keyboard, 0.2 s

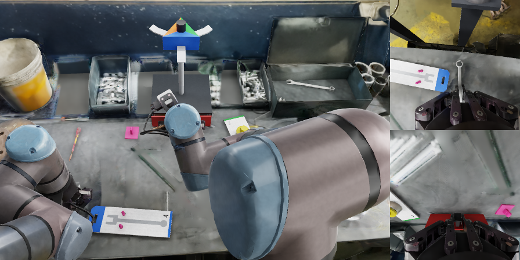R -15 803 602, -2 82 57, -100 0 -4, 21. L -289 813 333, 0 100 0, -99 0 -15, 11. Camera 847, 3 81 59, 100 -3 0

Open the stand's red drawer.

R> d1 s11 x21 L> x10
